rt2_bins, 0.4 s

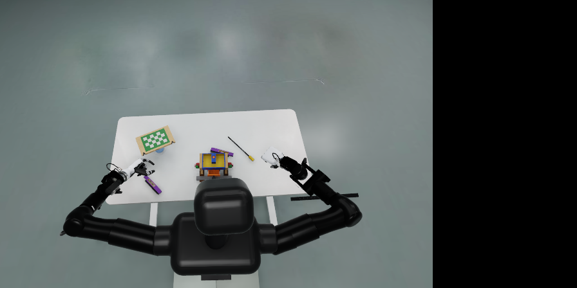R 390 -282 167, -12 15 -98, 81 59 -1, 28, tips -45 122 184, -47 172 203, -49 123 148, -68 130 138, -88 137 128. L 377 324 163, 16 -94 -31, 90 26 -34, 43, tips 36 107 189, 38 184 200, 43 125 148, 65 130 140, 85 134 133. Camera -90 -7 1309, 47 0 -88, -1 -100 0

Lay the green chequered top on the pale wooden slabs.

0 128 128 128 129 127 128 158 128 128 128 128 128 128 128 128 128 128 128 128 128 128 128 138 133 123 91 152 165 120 128 128 128 128 128 128 128 128 128 128 128 128 128 128 128
